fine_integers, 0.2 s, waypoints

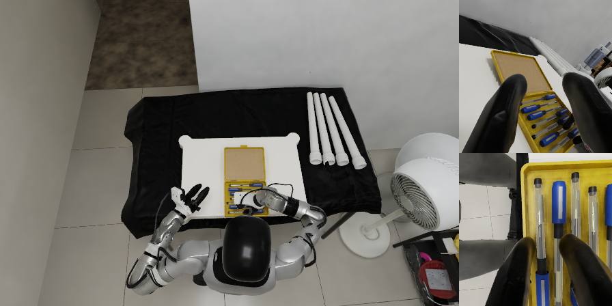R 224 -11 85, -5 42 -90, 100 9 -1, 19. L 247 152 200, 85 -53 -3, -44 -73 53, 29. Camera -119 39 1155, 48 3 -88, 10 -100 2
22371,-1111,8456,-18758,-20554,-4130,1857,24718,15183,19950,18362,8,15172,2927

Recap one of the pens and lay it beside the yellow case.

22030,-1003,8344,-18617,-20592,-3983,1846,26039,13276,20759,18000,300,14806,2950
